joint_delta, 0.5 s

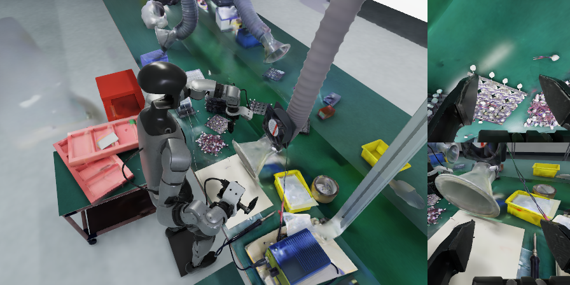R joints 15 -17 -71 -39 24 48 80, 171 -279 162, 89 39 -25, 39 -92 -3, 80. L joints -98 29 -91 47 -64 77 -33, 345 120 34, 3 -2 -100, -63 -78 0, 73. Camera -109 -632 892, 28 60 -74, 90 -43 0

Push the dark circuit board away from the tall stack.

L533481502529500471518501
